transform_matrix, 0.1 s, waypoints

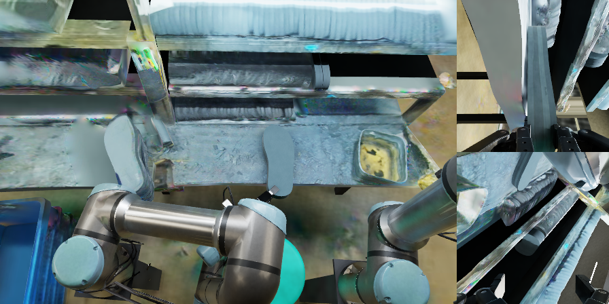R 284 -513 267, 77 64 -2, -43 54 73, 88. L 285 -117 20, 73 -68 0, 0 0 100, 27. Camera -49 37 962, 45 1 -89, 7 -100 2
right matrix: -0.477 -0.429 0.767 0.284 0.549 0.535 0.642 -0.513 -0.686 0.728 -0.020 0.267; gripper: 0.088
left matrix: 0.684 0.000 0.730 0.285 0.730 -0.002 -0.684 -0.117 0.002 1.000 -0.001 0.020; gripper: 0.027

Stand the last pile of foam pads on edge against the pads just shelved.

right matrix: -0.484 -0.423 0.766 0.284 0.548 0.536 0.642 -0.512 -0.682 0.730 -0.028 0.267
left matrix: 0.683 -0.001 0.730 0.281 0.730 -0.004 -0.683 -0.127 0.004 1.000 -0.002 0.060; gripper: 0.000
